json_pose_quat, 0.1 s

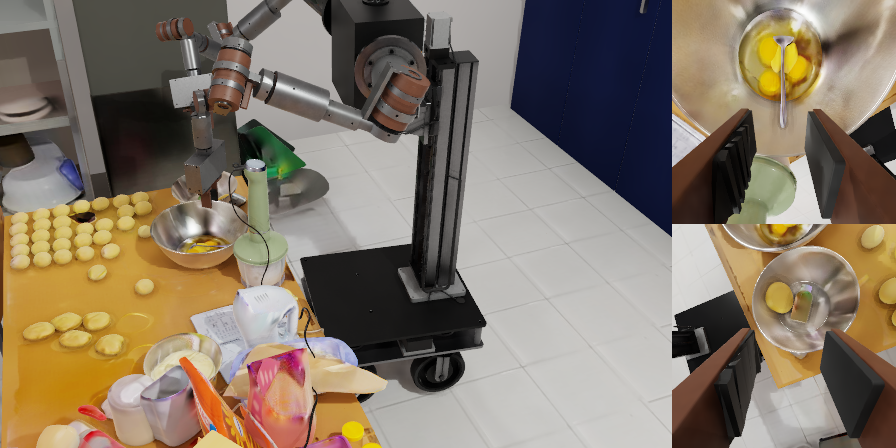R 544 -150 249, -6 42 -91, 93 -29 -20, 36. L 555 164 189, 0 0 -100, -50 -86 0, 28. Base. Head 18 54. Camera 583 1909 1282, -17 -81 -56, -98 21 0
{"right": {"position": [0.544, -0.150, 0.249], "rotation": [0.194, -0.799, -0.561, -0.096], "gripper": 0.036}, "left": {"position": [0.555, 0.164, 0.189], "rotation": [0.001, -0.965, 0.261, 0.000], "gripper": 0.028}, "base": [0.000, 0.000, 0.000], "head": [0.314, 0.944]}

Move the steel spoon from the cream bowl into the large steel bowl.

{"done": true}
